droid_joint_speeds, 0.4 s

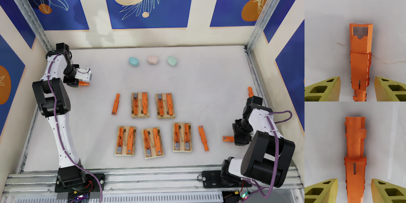R joints -23 74 38 -53 1 73, 173 -381 28, 1 -1 -100, -100 9 -2, 36. L joints 10 140 122 -61 3 105, 516 393 30, 21 -1 -98, -98 7 -21, 35. Camera -178 -4 954, 51 0 -86, -3 -100 -2

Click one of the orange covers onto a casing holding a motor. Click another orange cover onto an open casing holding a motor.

[0.00, 0.01, -0.01, 0.02, 0.00, 0.00, 0.61, 0.00, 0.00, -0.03, 0.03, 0.00, 0.00, 0.61]
